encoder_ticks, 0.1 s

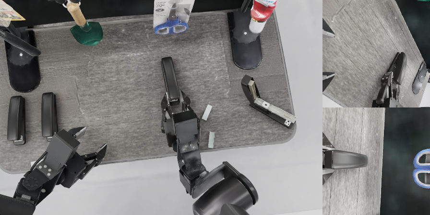R joints -2 -5 32 -72 -16 1 -25, 484 -71 29, 90 6 -43, 7 -100 -1, 29. L joints 9 27 -19 -113 1 43 -28, 398 132 77, 50 -51 -70, -72 -69 -2, 55. Camera 291 -15 942, 19 -2 -98, -13 -99 0
2028,1991,2417,1226,1864,2060,1769,29,2145,2355,1836,765,2060,2533,1734,55

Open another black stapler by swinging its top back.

1986,2015,2441,1304,1844,2014,1715,0,2224,2314,1903,763,2080,2475,1796,56
